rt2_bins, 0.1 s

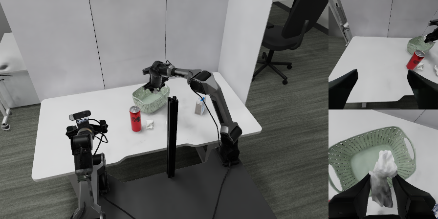R 448 -54 136, 44 -4 -90, 20 -97 14, 41. L 116 300 259, 87 -3 -49, -1 -100 5, 100. Camera -672 180 1013, 72 -18 -67, -25 -97 0

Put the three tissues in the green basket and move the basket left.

0 134 126 115 126 130 129 160 128 128 128 128 128 128 0
